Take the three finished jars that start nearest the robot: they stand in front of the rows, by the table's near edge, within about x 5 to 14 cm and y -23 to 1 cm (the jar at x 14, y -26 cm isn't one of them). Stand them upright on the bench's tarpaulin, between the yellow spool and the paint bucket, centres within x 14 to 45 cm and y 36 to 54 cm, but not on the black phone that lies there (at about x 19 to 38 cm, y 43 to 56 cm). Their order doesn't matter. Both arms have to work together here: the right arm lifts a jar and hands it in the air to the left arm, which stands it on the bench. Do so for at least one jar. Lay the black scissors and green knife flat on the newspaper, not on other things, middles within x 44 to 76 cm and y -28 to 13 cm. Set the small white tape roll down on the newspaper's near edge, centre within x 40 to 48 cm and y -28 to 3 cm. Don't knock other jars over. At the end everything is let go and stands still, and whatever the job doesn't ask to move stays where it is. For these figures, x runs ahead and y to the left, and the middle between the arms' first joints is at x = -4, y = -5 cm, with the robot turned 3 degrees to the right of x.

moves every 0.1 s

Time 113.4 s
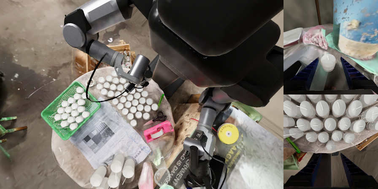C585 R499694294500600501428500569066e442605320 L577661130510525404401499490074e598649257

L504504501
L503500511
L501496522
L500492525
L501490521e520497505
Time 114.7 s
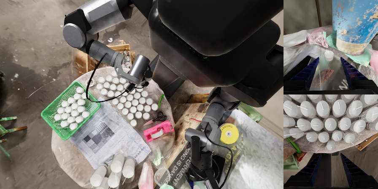C585 R499694294501600501428500569066e442605320 L575651144510525404401499490074e610647259

L503497504e511495493
L503497504e513494492
L502500502
L502503501
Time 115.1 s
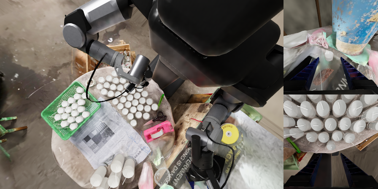C585 R499694294501600501428500569066e442605320 L575649145509525404400499490074e612645257

L504503500
L504503500
L504503500
L504503500
L504503500
L504503500
L503503500
L502502500
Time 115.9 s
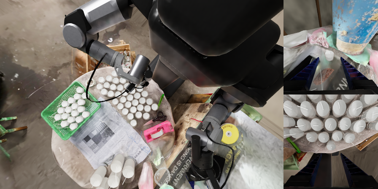C585 R499694294501600501428500569066e442605320 L575650145510526404401500490074e612645257

hold
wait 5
R500510500
R499521499
R499523503
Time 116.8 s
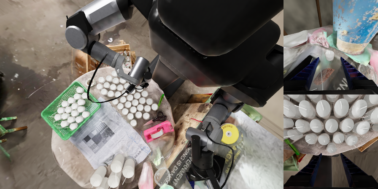C585 R499699292500600500428501569066e443607320 L576650145510526404401500489074e612645257

R500519504
R501515503
R501512503
R500508503
